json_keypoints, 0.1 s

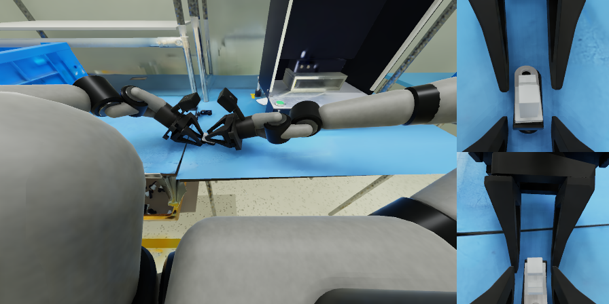R 380 111 38, 15 92 -35, 99 -14 6, 25. L 388 146 13, -12 -72 -68, -98 19 -3, 29. Base. Camera 62 60 296, 69 -1 -72, 0 -100 0
{"right": {"points": [361.6, 0.6, 80.1, 357.3, 114.5, 36.5, 401.8, 108.3, 38.9]}, "left": {"points": [401.9, 232.5, 94.7, 363.4, 150.4, 12.3, 411.7, 141.0, 13.9]}, "base": [0.0, 0.0, 0.000]}

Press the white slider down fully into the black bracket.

{"right": {"points": [359.2, -13.2, 87.3, 354.2, 100.6, 43.2, 399.4, 94.4, 45.7]}, "left": {"points": [401.1, 232.6, 95.3, 360.8, 151.0, 13.2, 409.7, 140.9, 14.4]}, "base": [-0.1, 0.0, 0.000]}
